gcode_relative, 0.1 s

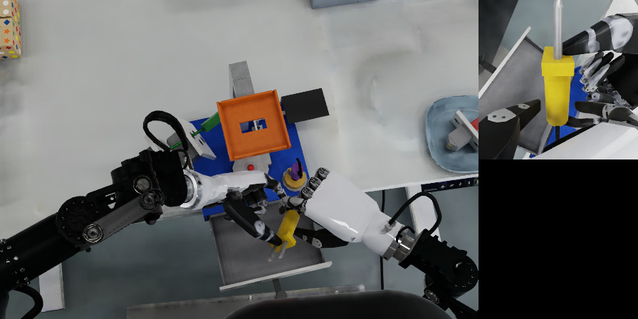R 305 -52 132, -2 73 -68, 67 51 53, 34, tips -15 117 192, -16 177 201, -26 128 150, -48 134 144, -69 139 137. L 298 -42 147, -51 -85 -14, 72 -34 -60, 69, tips 57 112 194, 58 200 201, 60 135 146, 80 139 136, 101 145 128. Camera 95 35 1181, 29 -1 -96, -5 -100 0

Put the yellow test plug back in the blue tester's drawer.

T1 G91 G1 X2.1 Y-5.4 Z3.0 A0.0 B0.0 C0.0 S39.0
T2 G91 G1 X-0.5 Y-0.6 Z0.5 A0.0 B0.0 C0.0 S50.9
